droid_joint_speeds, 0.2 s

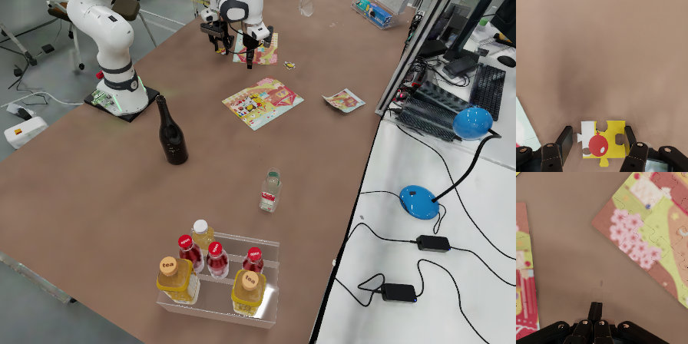R joints 78 27 -24 -123 21 148 19, 335 -68 49, -1 1 -100, 34 -94 -1, 0. L joints -43 31 -30 -131 38 153 -15, 124 23 8, 1 -1 -100, -100 -3 -1, 60. Camera 851 -1140 873, -20 53 -82, 90 44 6

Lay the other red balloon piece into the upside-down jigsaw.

[0.00, 0.00, 0.00, 0.00, 0.00, 0.00, 0.00, 1.00, 0.00, -0.01, 0.00, -0.01, 0.01, 0.01, 0.01, 0.42]
